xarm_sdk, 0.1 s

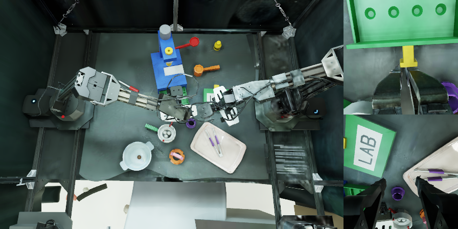R -40 -186 112, 2 7 -100, -94 -33 -4, 48. L -29 -10 19, 26 8 -96, 19 -98 -3, 0. Camera -300 20 983, 27 -1 -96, 1 -100 1
right.set_servo_cartesian([-39.8, -186.0, 112.3, -177.9, 3.4, -70.6])
right.set_gripper_position(634)
left.set_servo_cartesian([-28.9, -10.2, 19.4, -178.2, -15.9, 10.5])
left.set_gripper_position(0)

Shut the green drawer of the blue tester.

right.set_servo_cartesian([-54.2, -192.2, 115.4, -179.9, 0.3, -68.2])
right.set_gripper_position(645)
left.set_servo_cartesian([-6.7, -10.0, 25.7, -179.4, -15.7, 11.0])
